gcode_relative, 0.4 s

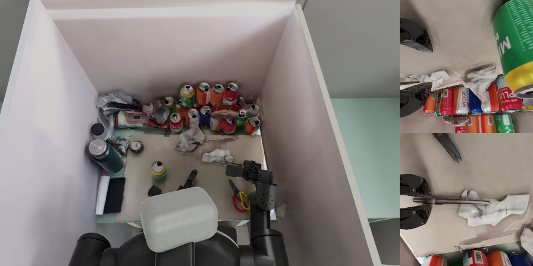R 410 -282 25, 44 6 -90, 89 -17 42, 12. L 368 -38 47, 80 -38 -47, 38 -30 88, 56. Camera 35 -42 1292, 40 -2 -92, -2 -100 1

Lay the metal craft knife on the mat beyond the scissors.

T1 G91 G1 X0.8 Y-0.1 Z1.8 A-0.1 B-0.1 C-0.3 S25.3
T2 G91 G1 X0.0 Y0.0 Z0.0 A0.0 B0.0 C0.0 S56.1
